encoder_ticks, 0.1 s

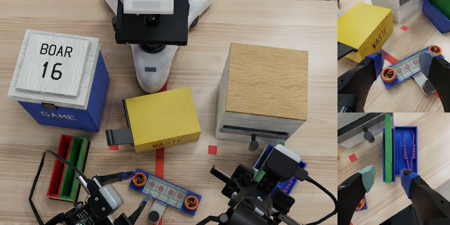R joints -30 -3 -7 130 -12 -37 -56, 196 -187 159, 50 -31 -81, -53 -85 0, 33. L joints 4 -45 58 90 -19 7 -25, 187 35 104, 61 -72 -32, -77 -64 -4, 45. Camera 58 -25 903, 33 1 -94, 4 -100 0
1712,2017,1967,3527,1913,1631,1406,33,2095,1540,2704,3068,1836,2125,1767,45

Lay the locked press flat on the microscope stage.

1709,2016,1967,3522,1918,1628,1415,34,2097,1546,2729,3022,1870,2094,1744,45
